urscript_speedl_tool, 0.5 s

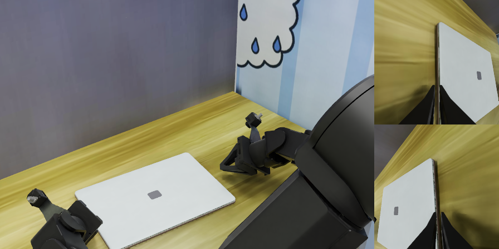R 90 699 950, -73 59 34, 68 64 36, 7. L -205 705 755, 10 59 80, 67 -64 38, 6. Camera 736, 0 52 85, 100 0 0

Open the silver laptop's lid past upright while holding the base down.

speedl(in_tool([-0.037, 0.006, -0.022, -0.06, -0.03, 0.00]), a=5) # right
rq_move(237) # right
speedl(in_tool([-0.042, -0.005, -0.021, 0.02, -0.06, 0.01]), a=5) # left
rq_move(237) # left
